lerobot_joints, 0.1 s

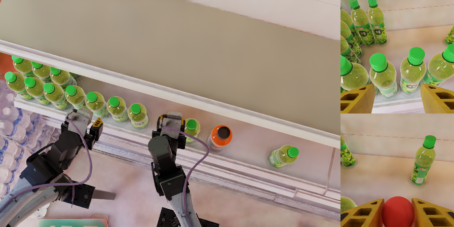R joints 38 60 48 -16 27 13, 310 -83 247, 90 12 -42, 14 -99 1, 29. L joints -28 38 45 -39 -19 -12, 239 163 249, 86 -10 -50, -11 -99 1, 50. Camera 56 -145 1495, 21 6 -98, 28 -96 0
{"right_j1.pos": 38.1, "right_j2.pos": 60.4, "right_j3.pos": 47.8, "right_j4.pos": -16.1, "right_j5.pos": 27.4, "right_j6.pos": 13.4, "right_grip.pos": 31, "left_j1.pos": -28.2, "left_j2.pos": 38.1, "left_j3.pos": 45.5, "left_j4.pos": -39.4, "left_j5.pos": -18.6, "left_j6.pos": -11.6, "left_grip.pos": 53}

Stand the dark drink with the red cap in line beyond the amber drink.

{"right_j1.pos": 38.7, "right_j2.pos": 49.8, "right_j3.pos": 44.4, "right_j4.pos": -24.9, "right_j5.pos": 19.3, "right_j6.pos": 9.0, "right_grip.pos": 0, "left_j1.pos": -28.2, "left_j2.pos": 38.1, "left_j3.pos": 45.5, "left_j4.pos": -39.4, "left_j5.pos": -18.6, "left_j6.pos": -11.6, "left_grip.pos": 53}
